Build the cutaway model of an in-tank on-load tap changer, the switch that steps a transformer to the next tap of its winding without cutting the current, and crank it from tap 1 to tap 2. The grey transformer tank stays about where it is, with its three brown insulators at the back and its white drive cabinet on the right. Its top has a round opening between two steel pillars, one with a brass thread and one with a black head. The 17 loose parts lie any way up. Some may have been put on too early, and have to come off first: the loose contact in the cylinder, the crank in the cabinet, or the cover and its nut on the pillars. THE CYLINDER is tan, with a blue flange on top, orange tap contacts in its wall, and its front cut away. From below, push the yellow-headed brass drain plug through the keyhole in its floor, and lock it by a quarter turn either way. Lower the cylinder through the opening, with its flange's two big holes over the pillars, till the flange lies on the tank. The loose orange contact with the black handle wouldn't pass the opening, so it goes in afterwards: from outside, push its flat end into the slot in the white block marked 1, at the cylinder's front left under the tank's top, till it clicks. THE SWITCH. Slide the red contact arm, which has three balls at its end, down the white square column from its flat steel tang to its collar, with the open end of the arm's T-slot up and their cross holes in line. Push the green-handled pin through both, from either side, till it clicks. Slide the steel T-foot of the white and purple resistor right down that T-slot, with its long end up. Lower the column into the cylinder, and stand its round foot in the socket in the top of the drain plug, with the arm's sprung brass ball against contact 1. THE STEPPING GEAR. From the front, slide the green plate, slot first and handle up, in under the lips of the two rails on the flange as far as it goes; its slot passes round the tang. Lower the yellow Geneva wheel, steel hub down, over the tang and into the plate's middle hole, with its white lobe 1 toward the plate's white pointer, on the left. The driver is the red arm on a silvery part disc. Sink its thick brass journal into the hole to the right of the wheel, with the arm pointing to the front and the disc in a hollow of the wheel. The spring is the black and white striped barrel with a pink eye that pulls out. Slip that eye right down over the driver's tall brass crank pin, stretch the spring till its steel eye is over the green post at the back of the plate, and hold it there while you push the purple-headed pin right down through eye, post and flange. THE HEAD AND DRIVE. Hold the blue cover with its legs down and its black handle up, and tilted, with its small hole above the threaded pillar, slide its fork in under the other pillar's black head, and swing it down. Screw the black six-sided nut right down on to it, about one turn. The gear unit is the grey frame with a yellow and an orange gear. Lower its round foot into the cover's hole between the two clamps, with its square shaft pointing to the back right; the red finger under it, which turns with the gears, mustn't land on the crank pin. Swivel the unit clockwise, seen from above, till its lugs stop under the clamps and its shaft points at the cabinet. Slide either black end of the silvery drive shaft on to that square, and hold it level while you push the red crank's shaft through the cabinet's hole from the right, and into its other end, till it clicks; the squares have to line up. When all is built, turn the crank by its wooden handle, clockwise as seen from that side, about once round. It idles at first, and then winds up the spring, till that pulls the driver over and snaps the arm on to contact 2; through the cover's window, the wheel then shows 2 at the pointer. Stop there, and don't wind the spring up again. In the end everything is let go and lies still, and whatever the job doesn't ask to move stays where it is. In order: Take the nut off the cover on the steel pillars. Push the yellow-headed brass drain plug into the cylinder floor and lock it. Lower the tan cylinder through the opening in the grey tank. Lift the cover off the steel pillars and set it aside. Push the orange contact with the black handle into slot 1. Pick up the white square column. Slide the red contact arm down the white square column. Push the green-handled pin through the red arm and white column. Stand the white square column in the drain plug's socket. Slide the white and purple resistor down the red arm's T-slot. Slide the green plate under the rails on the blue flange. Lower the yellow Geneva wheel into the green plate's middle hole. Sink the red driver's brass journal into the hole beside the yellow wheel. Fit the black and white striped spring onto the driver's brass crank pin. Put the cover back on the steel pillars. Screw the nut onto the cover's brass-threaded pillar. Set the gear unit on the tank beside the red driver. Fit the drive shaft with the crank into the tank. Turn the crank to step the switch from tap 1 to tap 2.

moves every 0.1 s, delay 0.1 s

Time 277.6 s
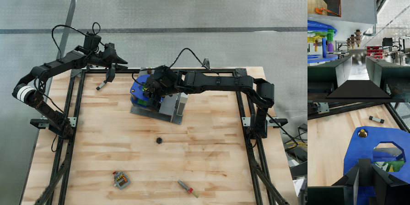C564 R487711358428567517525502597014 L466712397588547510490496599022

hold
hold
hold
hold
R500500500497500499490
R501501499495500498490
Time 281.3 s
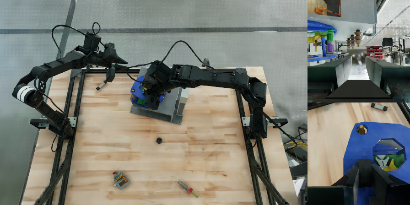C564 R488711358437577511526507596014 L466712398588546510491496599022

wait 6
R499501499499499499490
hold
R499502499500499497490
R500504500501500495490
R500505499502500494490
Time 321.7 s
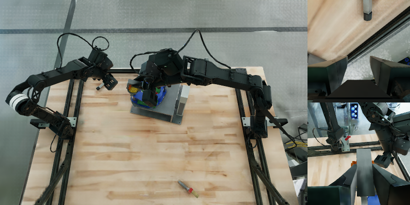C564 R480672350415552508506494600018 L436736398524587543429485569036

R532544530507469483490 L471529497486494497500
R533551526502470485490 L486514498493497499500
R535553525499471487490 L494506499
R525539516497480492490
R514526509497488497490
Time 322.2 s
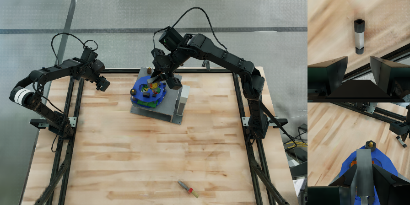C564 R497694364435571472455495589018 L426746397524592530425498566036

R505511502498495499490
R502504500
hold
hold
hold
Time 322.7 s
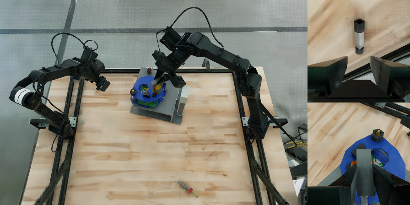C564 R500698365439571465448498586018 L426746397524592530425498566036

R499500500
R499502499499500500490
R499504499
R499505499
R500504499
R500503500
R500503500
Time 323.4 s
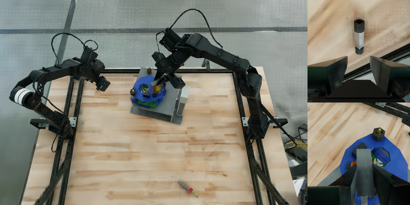C564 R499700365439571464448498586018 L426746397524592530425498566036

R500504500
R500506499
R500504500
R500503500
R500504500
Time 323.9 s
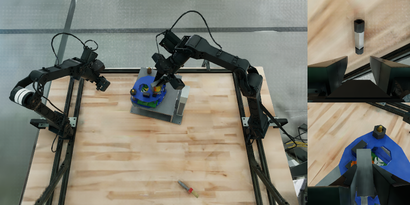C564 R499702365439571464448499586018 L426746397524592530425498566036

R500505500
R500504500
R500504500
R500505500
R500506500
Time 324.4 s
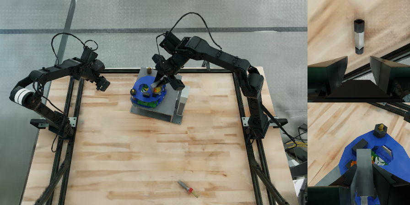C564 R499703365438570464448498586018 L426746397524592530425498566036

R500505500
R500503500
R500502500
R500503500
R500502500
R500502500
R500502501
R500502501
R499502501
R500502500
hold
R500502501
R500502501
R500502500
R499502500
R500503500
R500501500500504500490
R500500500499508501490
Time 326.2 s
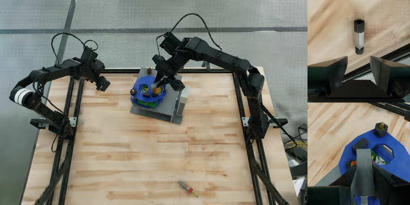C564 R499704364438570464449498586018 L426746397524592530425498566036

R499499501499515501490
R499500501499518500490
R499501500499520500490
R499500501499520500490
R500501501499520500490
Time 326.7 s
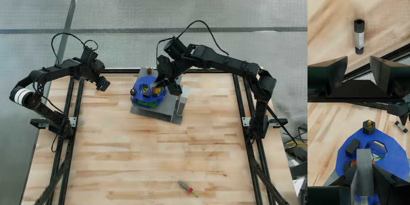C564 R499704365431570482474499597018 L426746397524592530425498566036

R500500502499520501490
R499501501499520501490
R500501502499521500490
R500501501499516500490
R500501501500511500490
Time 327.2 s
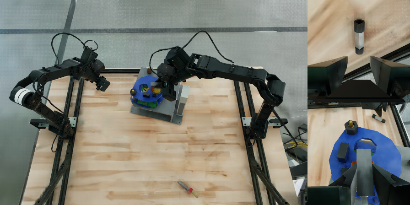C564 R499704365429570507508499600018 L426746397524592530425498566036

R500501500500508500490
R500501500500509500490
R500501501500509500490
R500502501499509500490
R500501500499509500490
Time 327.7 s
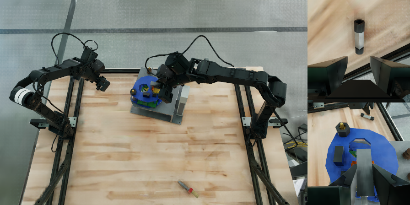C564 R499704366431570518524498597018 L426746397524592530425498566036

R500501500499509500490
R500500500500500500490
R500500500500500500490
hold
hold
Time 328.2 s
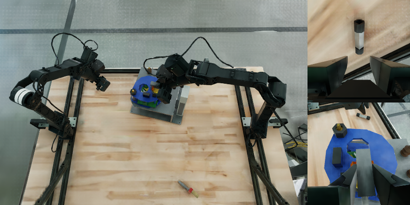C564 R499704366432570522529498596019 L426746397524592530425498566036

hold
hold
R500500500500500500514
R500500500500500500510
R500500500500500500508
hold
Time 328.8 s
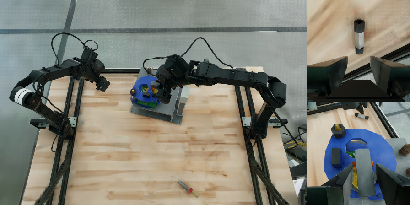C564 R499704366432570523531499595029 L426746397524592530425498566036

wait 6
L502507503501499499500
L504514505
L504516505
L503513504
L502510503
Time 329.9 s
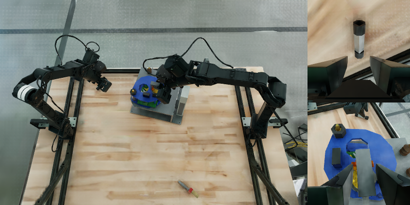C564 R499704366432570523531499595029 L427750399524592531424498565036

L502508503
L501504502
L501504501
L501505501
L502505502
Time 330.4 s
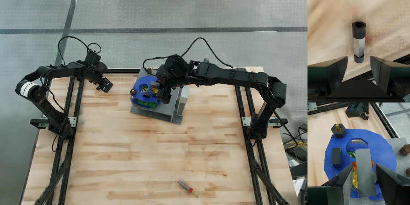C564 R499704366432570523531499595029 L428754400524592531424498565036

L502505501
L501504501
L500503502
L500503501
hold
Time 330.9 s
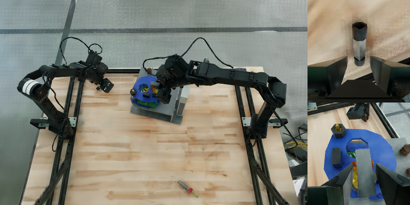C564 R499704366432570523531499595029 L429756400524592531424498565036

hold
L500500500500500500464
L500500500500500499464
L500500500500500500477
L500500500500500500485
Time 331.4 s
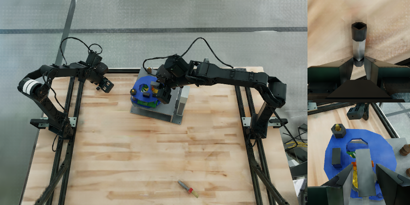C564 R499704366432570523531499595029 L429756400524592531424498565017

L500500500500500500485
L500500500500500500485
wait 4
R504496499 L500491500
R509492497 L500482500
R517484494500500500506 L501477501
R522480492499500500506 L501477500
R522479468494501497500 L500486501
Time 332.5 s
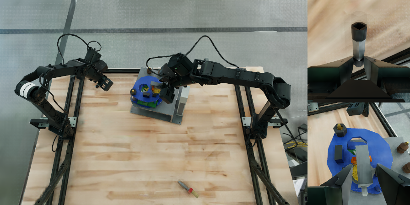C564 R503699364432570523531499595032 L429749400524592530424498565017

R519482447489502495500 L500495501
R516488433486502494500
R516495434486503492500
R510508434487504491500
R505516434488505490500
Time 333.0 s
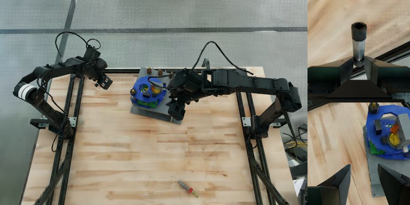C564 R512693337441580512535512593034 L429747400524592531424498565017

R502525435490505490500
R503527436491505490500
R505530439493505490500
R506531440494506490500
R511534441497506491500
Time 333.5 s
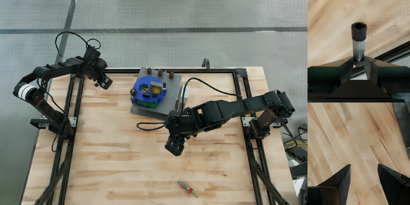C564 R515706305457590504546518587034 L429747400524592531424498565017

R514535442498506491500
R519535443499506492500
R521535446500507492500
R525537449502507494500
R527538451503506495500
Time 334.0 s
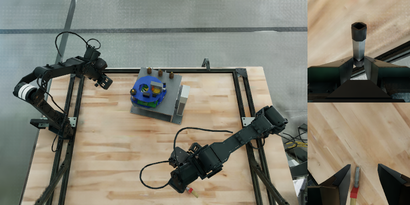C564 R525723277470595508557511582034 L429747400524592531424498565017

R529543456503506496500
R530547460504506496500
R525539472504505497500
R520529481503504499500
R510515492
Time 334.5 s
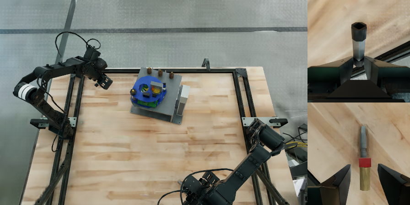C564 R539743258477596518564501576034 L429747400524592531424498565017

R503506498
hold
hold
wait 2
R498508502502499500500
R497515503503498500500
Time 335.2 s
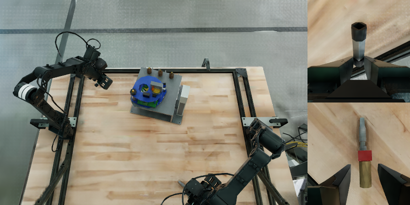C564 R540746257477595519566501575034 L429747400524592531424498565017

R498517503
R498513503
R498510503
R498509502
R499506501
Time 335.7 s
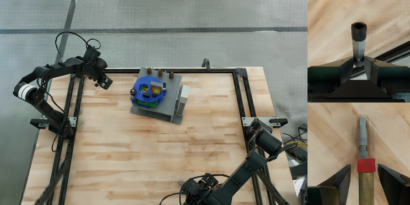C564 R539753259477595521564499576034 L429747400524592531424498565017

R499505501
R499505501
R499505501501500501500
R499505501
R499503501
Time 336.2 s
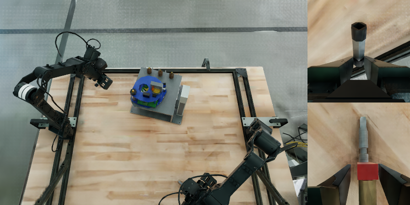C564 R539755259476595521564499577034 L429747400524592531424498565017

R499503500
R500503500
hold
hold
R500501500500499499466
